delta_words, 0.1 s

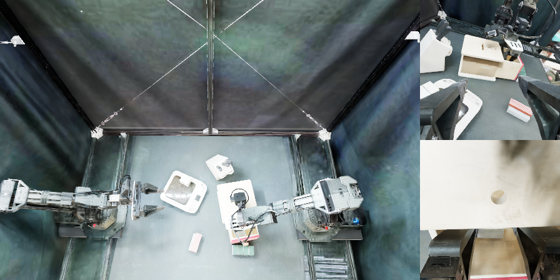R 137 1198 187, 1 100 0, 99 -1 17, 36. L -186 1042 265, 99 14 8, 12 -31 -94, 62. Camera 1252, 0 89 45, 100 0 0

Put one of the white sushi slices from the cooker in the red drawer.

R right 2 down 5 near 11 tipaway 0 close 11 L right 0 tipaway 0
